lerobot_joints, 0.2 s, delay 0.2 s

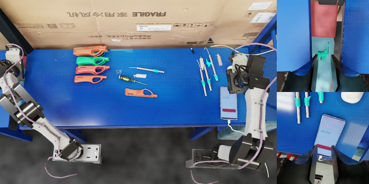R joints -11 83 69 -55 -11 -24, 295 -350 136, 39 11 -92, 26 -97 -1, 27. L joints 45 121 77 -12 20 38, 365 627 -10, 60 12 -79, 6 -99 -11, 25. Camera -79 32 1326, 27 1 -96, 5 -100 0
{"right_j1.pos": -11.2, "right_j2.pos": 82.7, "right_j3.pos": 68.9, "right_j4.pos": -54.8, "right_j5.pos": -10.6, "right_j6.pos": -24.1, "right_grip.pos": 31, "left_j1.pos": 45.2, "left_j2.pos": 121.4, "left_j3.pos": 76.7, "left_j4.pos": -12.3, "left_j5.pos": 20.3, "left_j6.pos": 38.3, "left_grip.pos": 29}

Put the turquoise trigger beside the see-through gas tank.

{"right_j1.pos": -11.2, "right_j2.pos": 82.7, "right_j3.pos": 68.9, "right_j4.pos": -54.8, "right_j5.pos": -10.6, "right_j6.pos": -24.1, "right_grip.pos": 32, "left_j1.pos": 44.6, "left_j2.pos": 122.6, "left_j3.pos": 76.2, "left_j4.pos": -10.0, "left_j5.pos": 19.0, "left_j6.pos": 38.4, "left_grip.pos": 25}
